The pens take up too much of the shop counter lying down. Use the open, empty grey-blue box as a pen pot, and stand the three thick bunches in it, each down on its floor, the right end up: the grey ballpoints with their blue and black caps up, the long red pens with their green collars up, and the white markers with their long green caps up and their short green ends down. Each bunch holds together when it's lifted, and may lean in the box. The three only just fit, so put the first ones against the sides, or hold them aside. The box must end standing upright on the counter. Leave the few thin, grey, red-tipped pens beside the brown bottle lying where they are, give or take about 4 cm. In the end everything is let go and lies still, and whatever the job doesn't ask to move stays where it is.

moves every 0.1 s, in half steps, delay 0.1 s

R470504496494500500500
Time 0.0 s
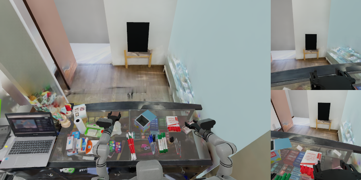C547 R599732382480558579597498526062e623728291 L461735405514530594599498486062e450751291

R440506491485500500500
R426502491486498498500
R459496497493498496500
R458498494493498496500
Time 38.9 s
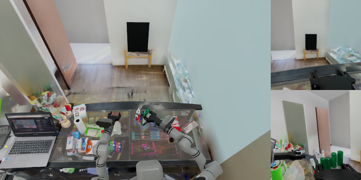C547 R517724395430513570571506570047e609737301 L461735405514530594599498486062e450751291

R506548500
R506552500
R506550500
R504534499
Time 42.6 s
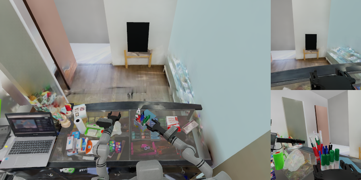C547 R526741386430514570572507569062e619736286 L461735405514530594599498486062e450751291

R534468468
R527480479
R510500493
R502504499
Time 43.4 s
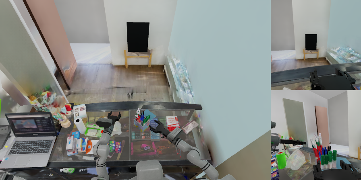C547 R531737382430514570572507569062e622733282 L461735405514530594599498486062e450751291

hold
hold
hold
hold
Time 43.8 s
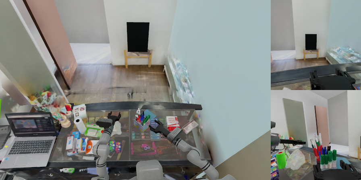C547 R531737382430514570572507569062e622733282 L461735405514530594599498486062e450751291

hold
hold
hold
hold
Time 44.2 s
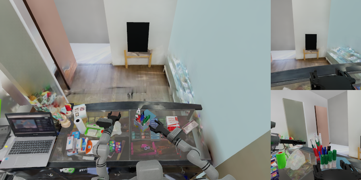C547 R531737382430514570572507569062e622733282 L461735405514530594599498486062e450751291

hold
hold
hold
hold
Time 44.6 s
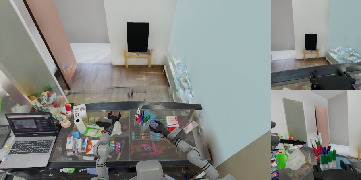C547 R531737382430514570572507569062e622733282 L461735405514530594599498486062e450751291

done
